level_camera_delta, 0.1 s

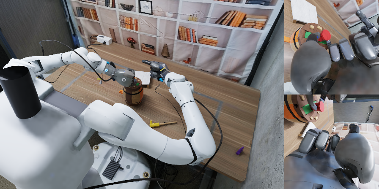R 18 660 860, -93 8 35, -30 -69 -65, 47, tips -66 -135 233, -63 -195 232, -28 -136 138, -7 -141 132, 7 -152 120. L -58 767 841, 36 48 80, 91 -1 -41, 21, tips -62 152 219, -63 184 220, -32 148 125, -15 158 120, 5 162 111. Camera 965, 0 73 68, 100 0 0

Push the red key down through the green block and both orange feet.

R500500500500500500503t500500500i500501500m500500500 L500506500500500500479t500500500m500500500l500500500
